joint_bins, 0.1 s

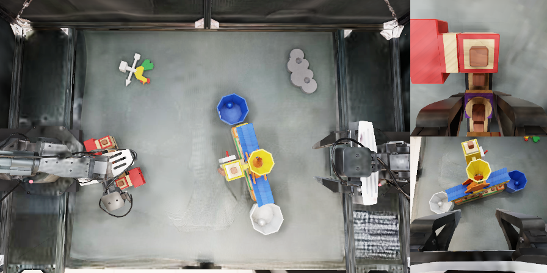R joints 2 -48 38 -1 64 2, -4 -235 274, -1 57 -82, 100 0 -1, 56. L joints -5 -12 58 1 43 60, -10 266 33, 0 0 -100, -40 92 -1, 31. Camera -8 10 864, 10 -1 -100, 1 -100 1

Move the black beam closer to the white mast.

128 128 128 128 128 128 233 128 126 123 128 135 129 71
